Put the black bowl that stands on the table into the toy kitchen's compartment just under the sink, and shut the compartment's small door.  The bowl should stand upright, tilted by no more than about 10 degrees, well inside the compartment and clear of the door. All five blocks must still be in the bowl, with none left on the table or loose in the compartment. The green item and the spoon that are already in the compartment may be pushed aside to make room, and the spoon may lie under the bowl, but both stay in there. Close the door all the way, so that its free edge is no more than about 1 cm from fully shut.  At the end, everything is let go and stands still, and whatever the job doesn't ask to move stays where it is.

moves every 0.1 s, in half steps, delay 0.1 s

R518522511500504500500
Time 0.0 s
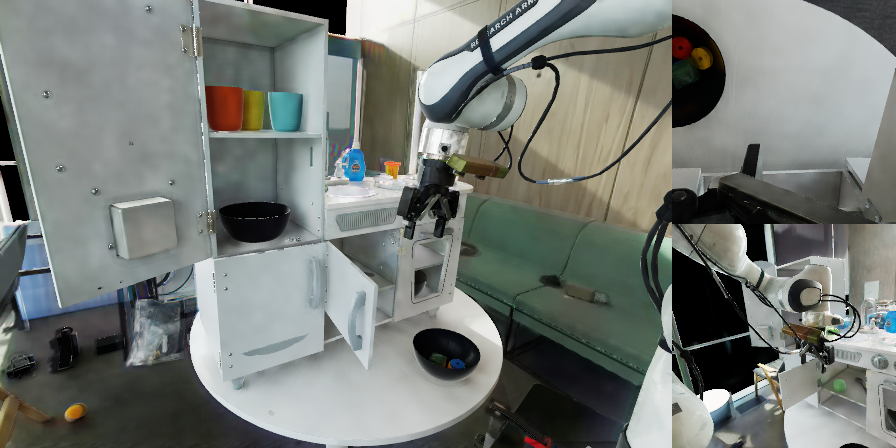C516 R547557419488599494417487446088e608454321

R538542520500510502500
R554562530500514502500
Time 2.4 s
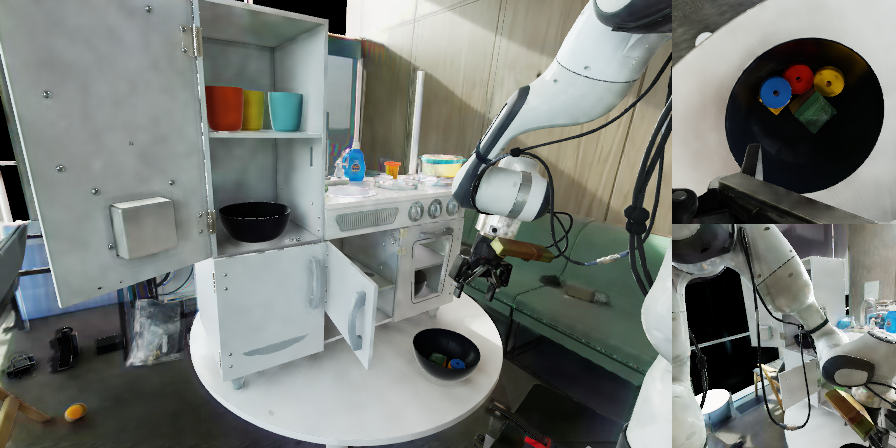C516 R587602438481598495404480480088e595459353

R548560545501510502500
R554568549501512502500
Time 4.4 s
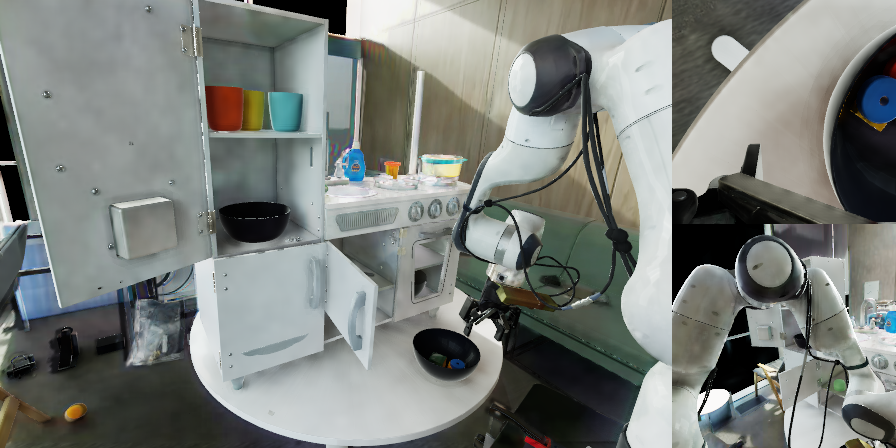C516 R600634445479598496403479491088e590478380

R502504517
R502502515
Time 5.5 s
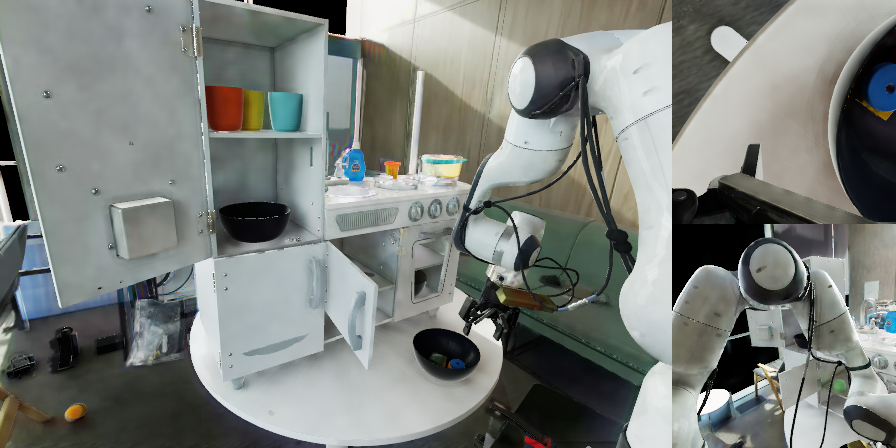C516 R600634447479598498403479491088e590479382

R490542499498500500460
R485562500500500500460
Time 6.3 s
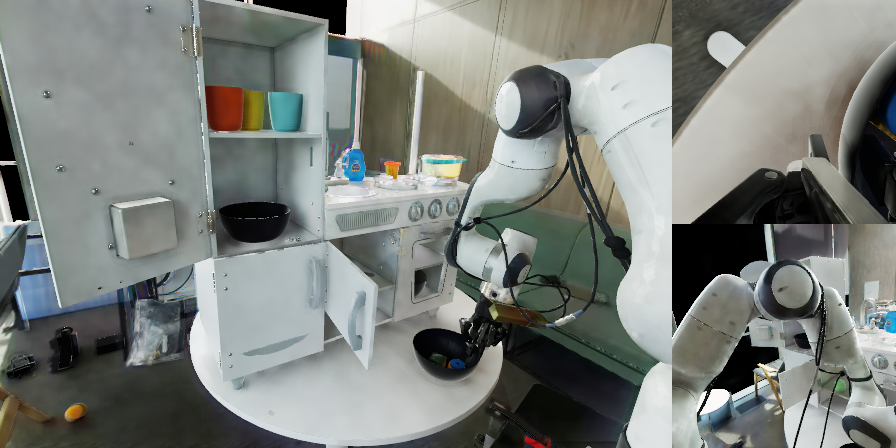C516 R598645447479598497403479491020e589486388

R499496504502500500485
R500462500500500500495
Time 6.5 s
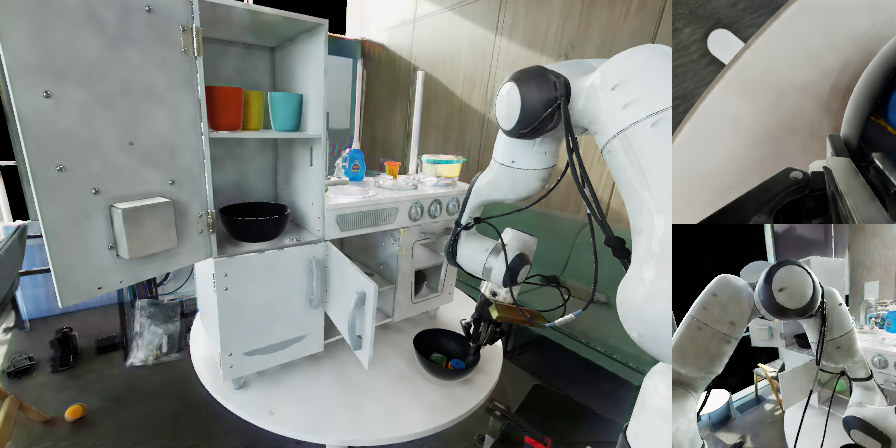C516 R598645447479598497403479491005e590486388

R500428500500500500495
R491394496500504500495
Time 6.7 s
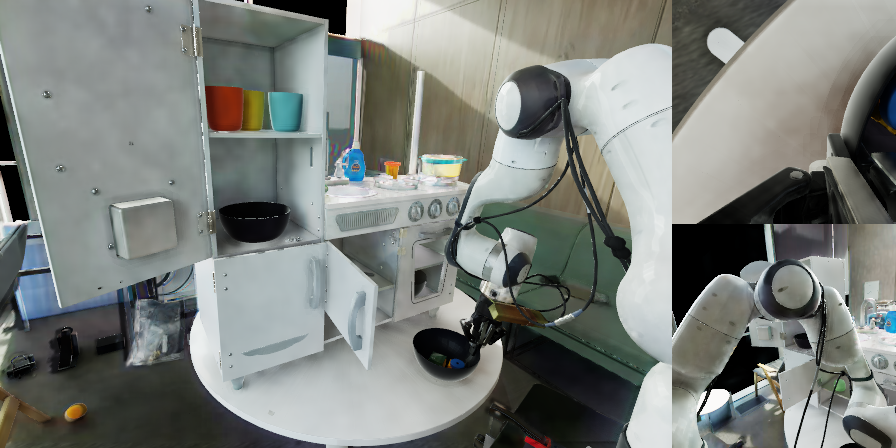C516 R598645448479598498403479491005e590486387

R480370482498510501495
R447362456495522503495
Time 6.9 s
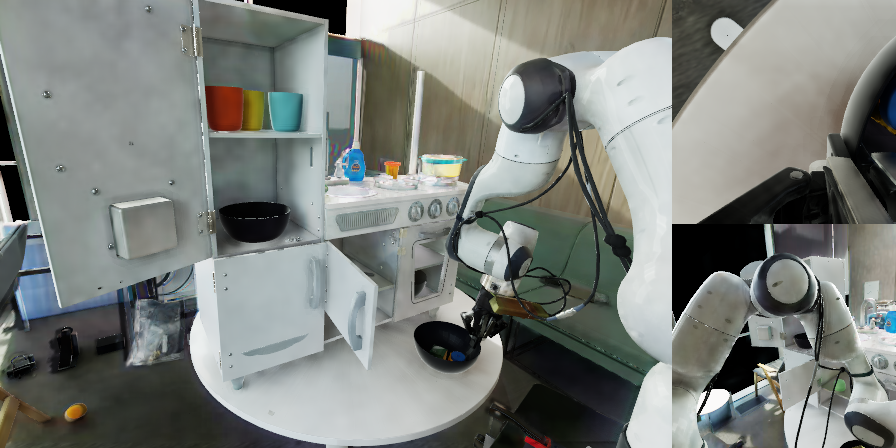C516 R599639451480598500402480491005e590483385

R424366435493532504495
R401376419493542504495
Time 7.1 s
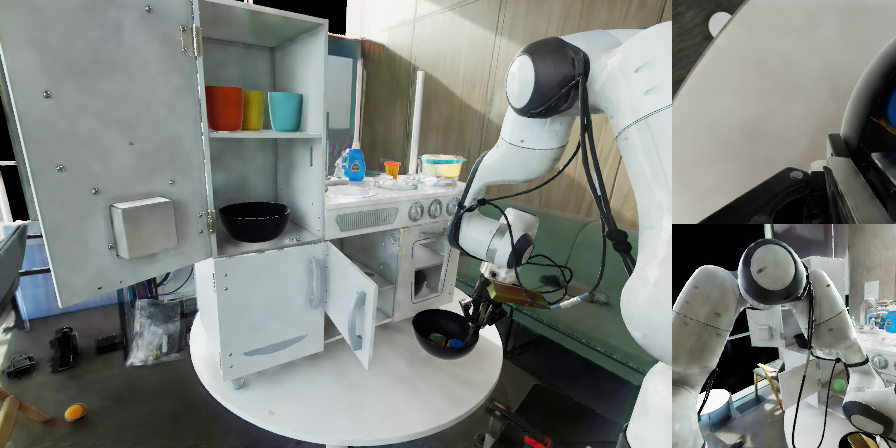C516 R596631451479598502402479496005e589477379

R391386410493548504495
R391392409493552502495
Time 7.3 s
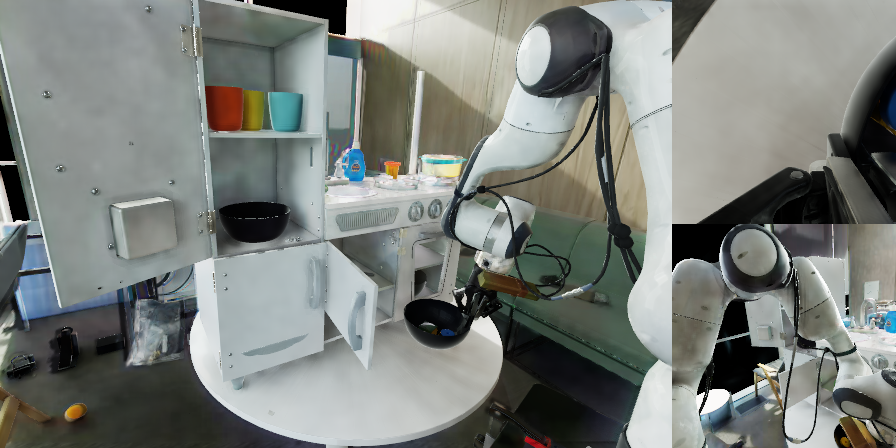C516 R588623448478598503403478506005e588471372

R395396410496552501495
R399398411498554501495
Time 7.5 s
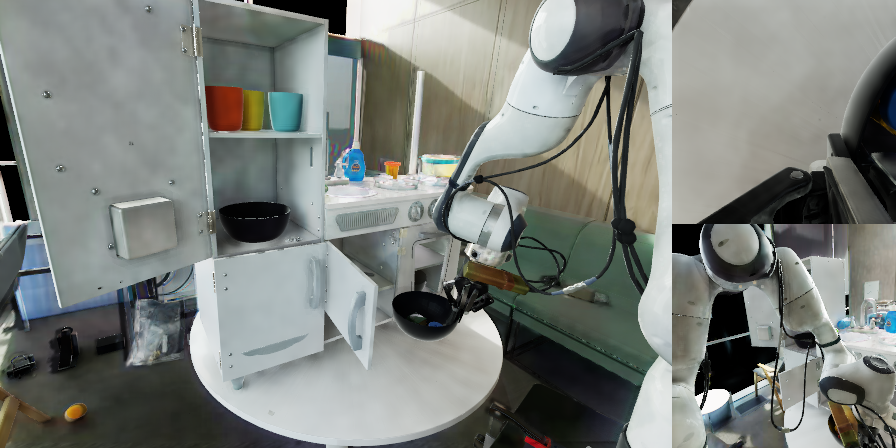C516 R580616444478597505404478519005e587466364

R400398413498554501495
R400398413499556504495
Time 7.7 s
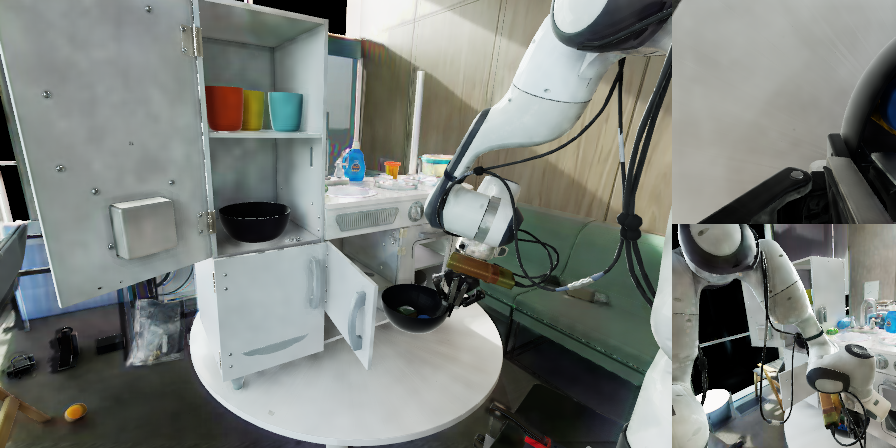C516 R572610440480598508407478531005e588462357

R400398415499556504495
R431424431499540506495
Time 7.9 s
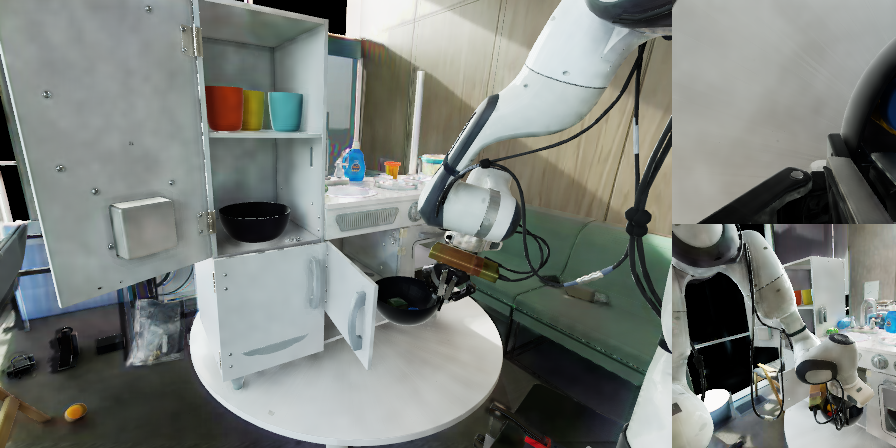C516 R564603436481598511412479543005e590458349

R462452447499526506495
R491476463499514504495
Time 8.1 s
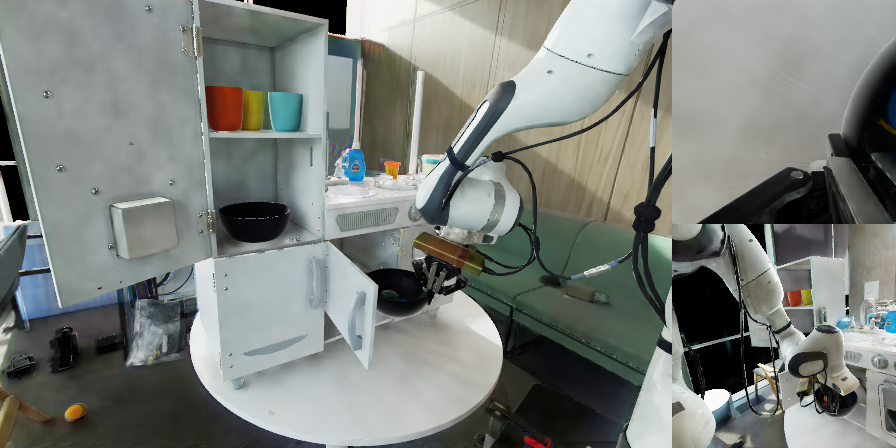C516 R558598432481597513417477551005e594456343

R503490472498508501495
R503496478
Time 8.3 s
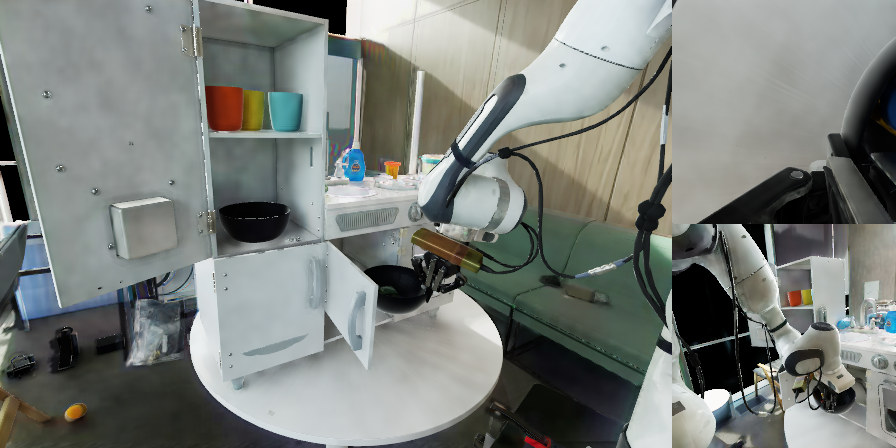C516 R557596431480597513419476554005e595456341

R503496480
R502494484
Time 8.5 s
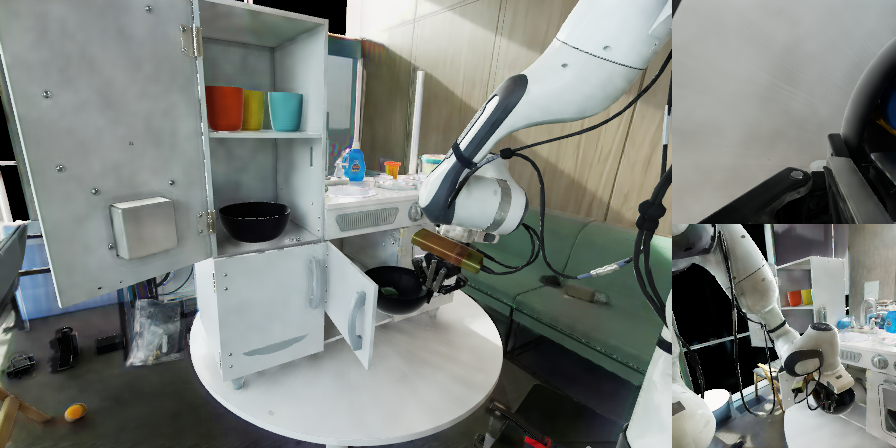C516 R557596430481597513419477554005e596456340

R501494488
R498494491
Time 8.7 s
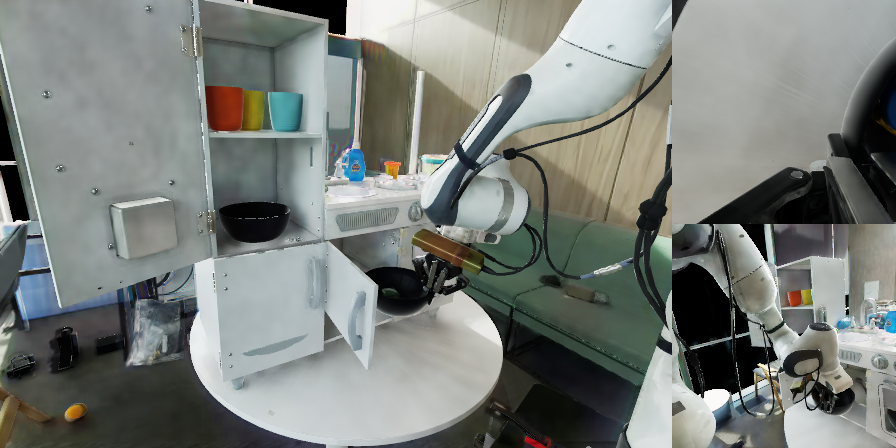C516 R558596429481597513420477555005e597455340

R497496495
hold
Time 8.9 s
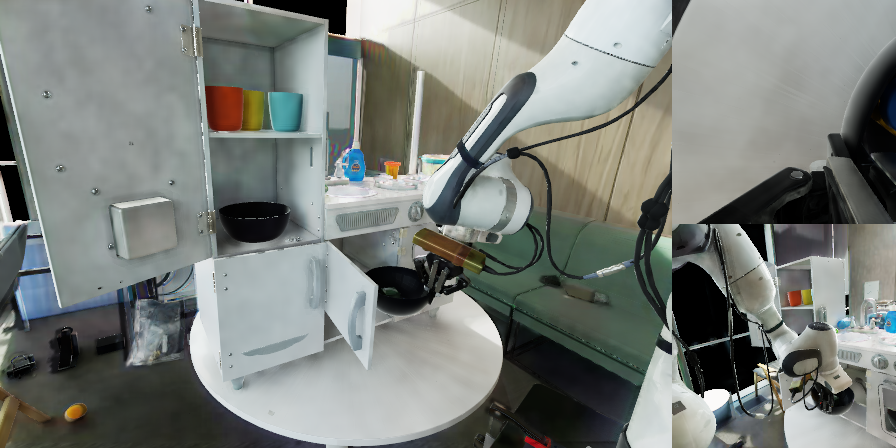C516 R558595428481597513420477555005e597455339

hold
hold
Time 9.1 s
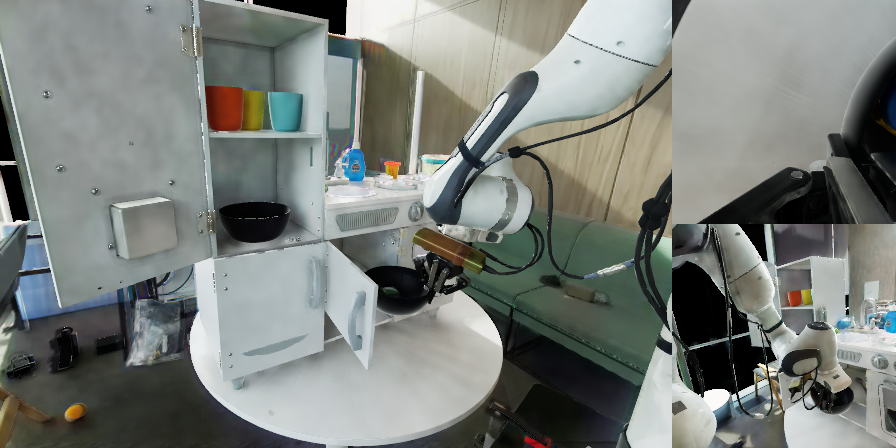C516 R557595428481597513420476555005e598455338

hold
R485506527
R470508552
R460510568
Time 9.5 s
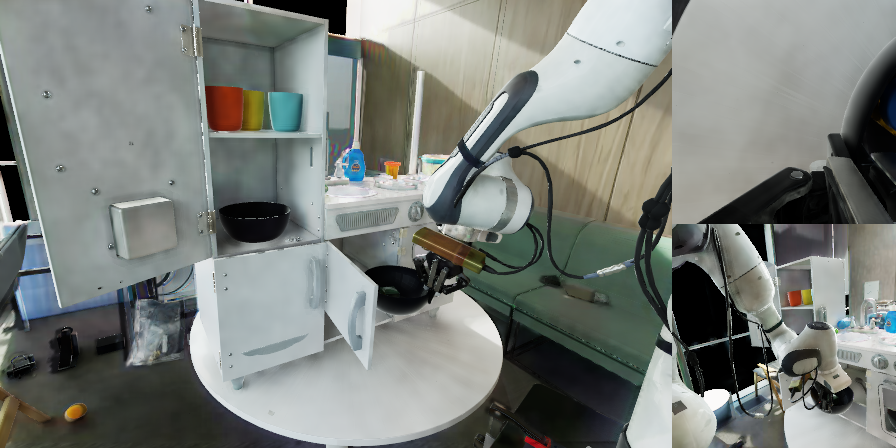C516 R557595428480597514420476555005e597455339

R452518585
R447524594
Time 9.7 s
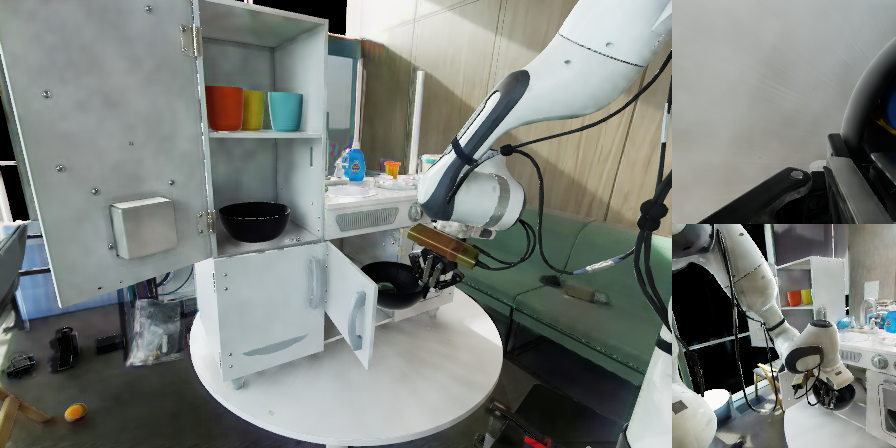C516 R554594432480597514420476555005e595456341

R451528589
R448530592498498500495
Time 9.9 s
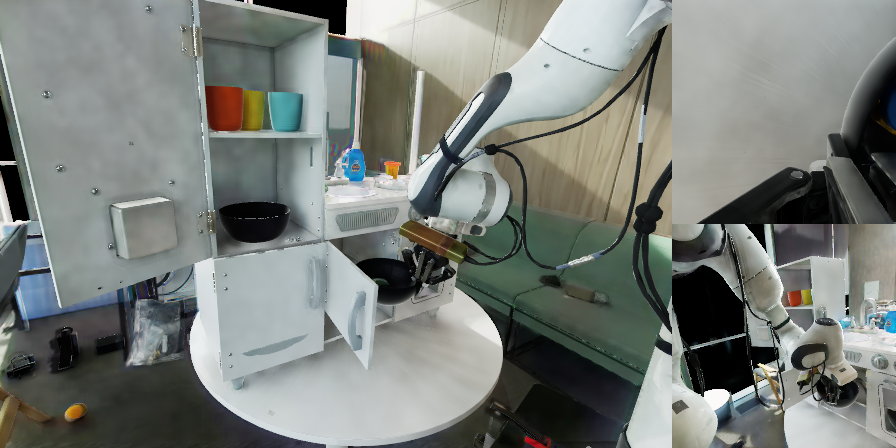C516 R551594438480597514421476556005e592457345

R446530592500496502495
R452528577
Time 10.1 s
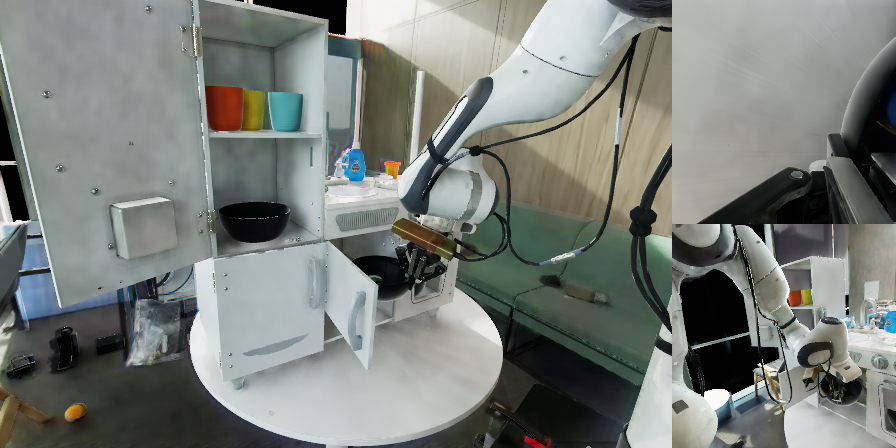C516 R549594444481597515421476556005e588459349

R453530571501496504495
R459530564500496506495
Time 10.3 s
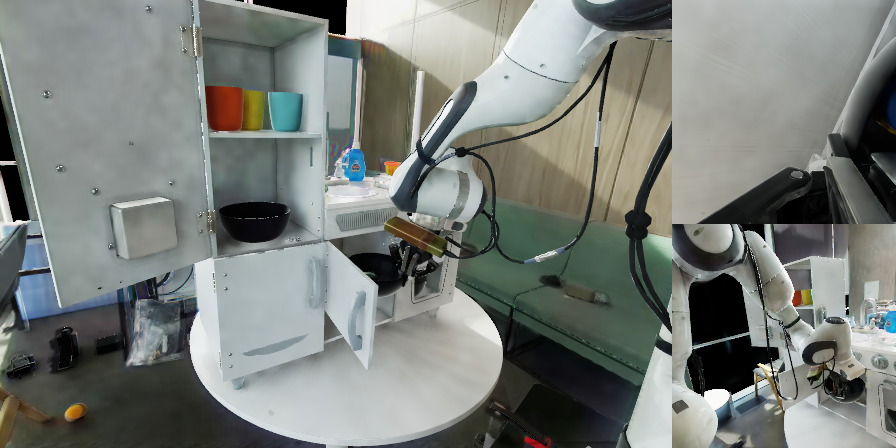C516 R545595449480597516421475556005e585460352

R463528559500496506495
R471526550499496506495
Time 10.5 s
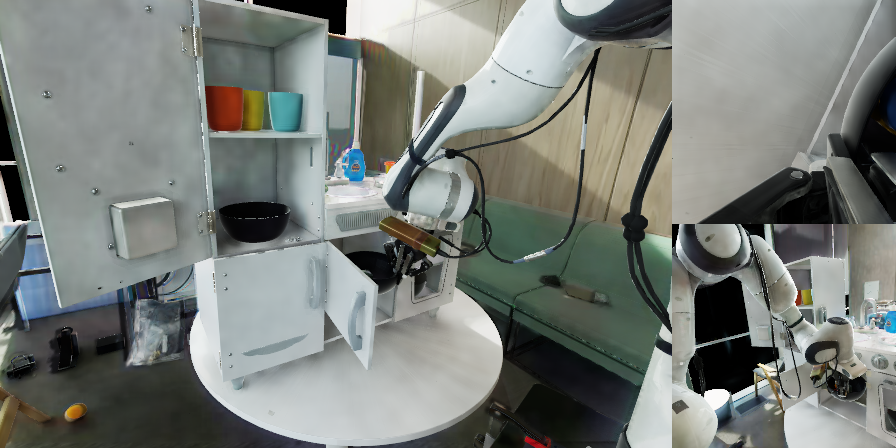C516 R543596453479596516421473556005e582462354

R474526545499496506495
R478524540499496506495
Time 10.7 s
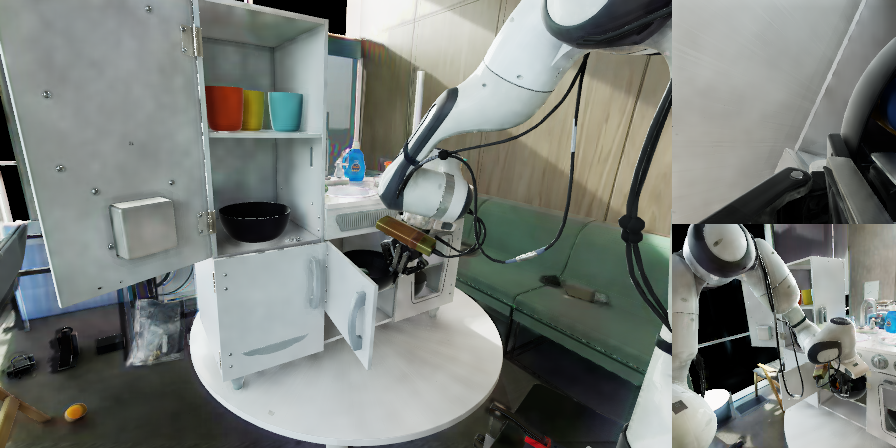C516 R541596456478596517421473555005e581463356

R479524534500496506495
R480524530499496506495
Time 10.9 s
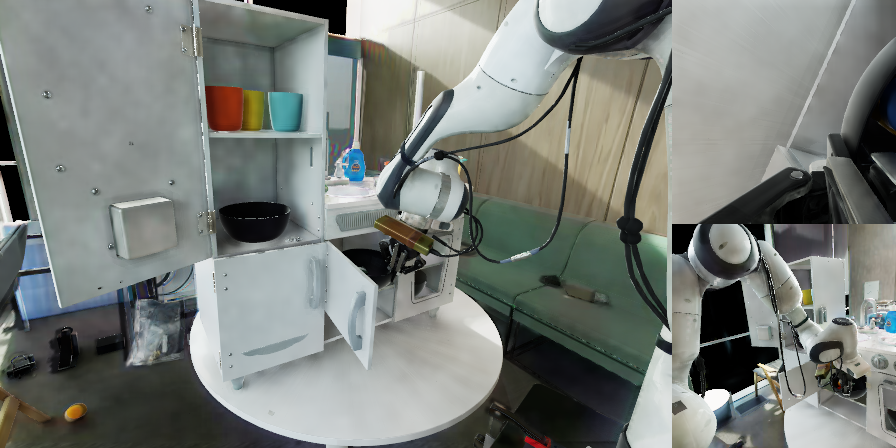C516 R540596458478596517422472555005e580464358

R479524528499496506495
R481522528500498506495
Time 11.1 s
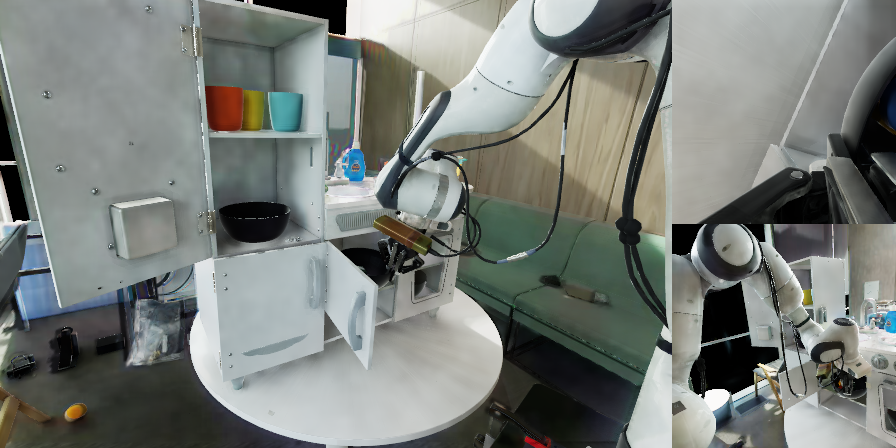C516 R540597459477596518422471555005e579465359

R479524528500498506495
R484522523499496506495
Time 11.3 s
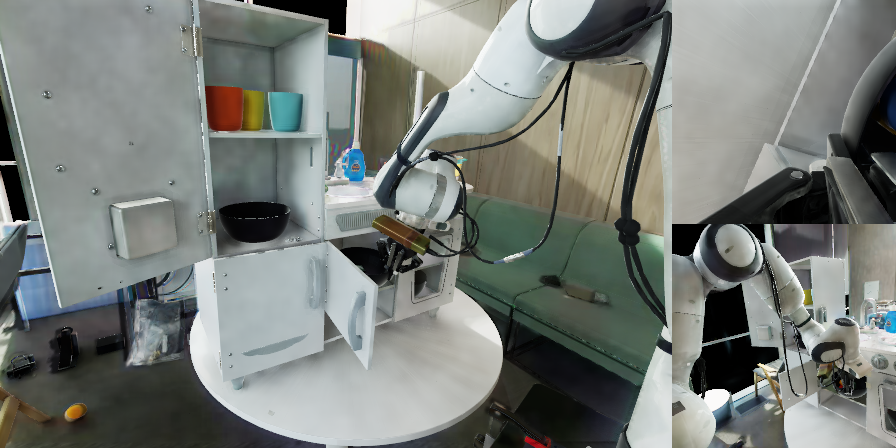C516 R539597460476595518422470555005e579465360

R487522519
R490522516
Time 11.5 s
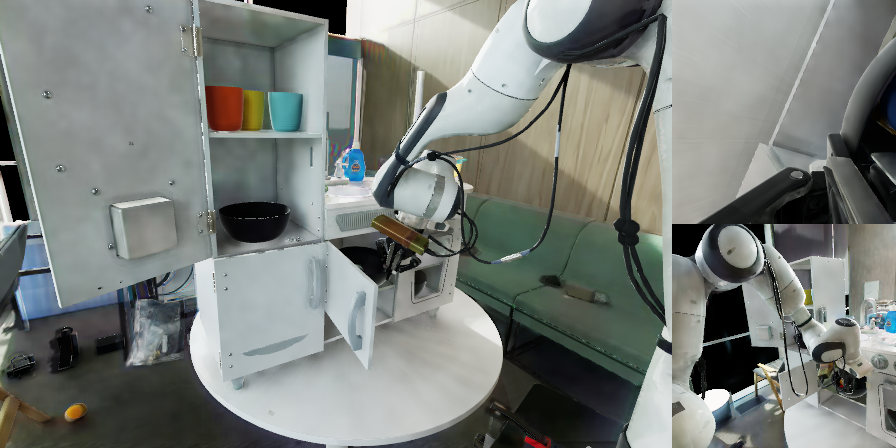C516 R538597461476595518422470555005e578466360

R489522512
R489520510
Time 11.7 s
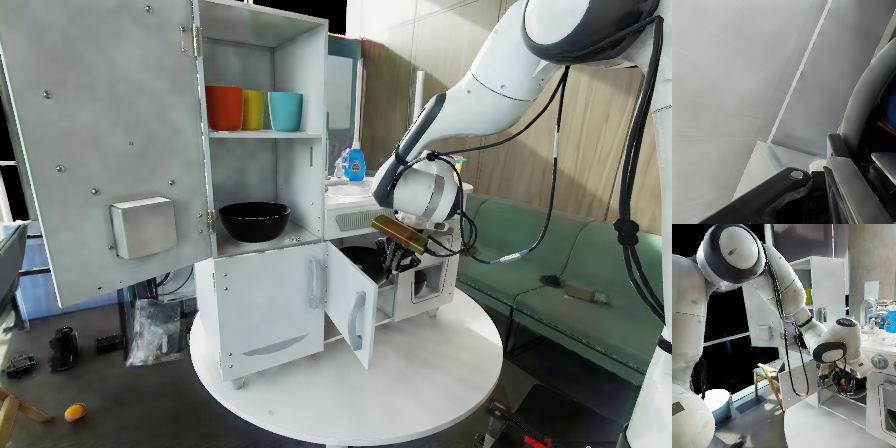C516 R538597462476595519422469554005e578466361

R490520508
R492518508
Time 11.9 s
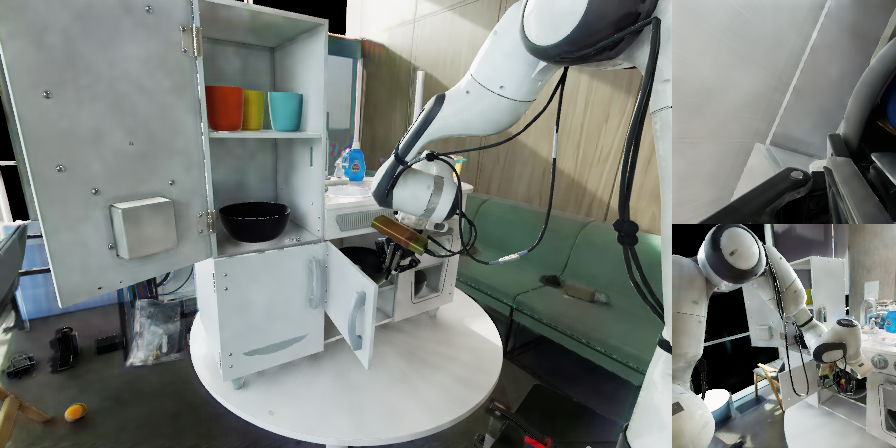C516 R538598462475595518422469554005e578467361

R494514507
R497508505
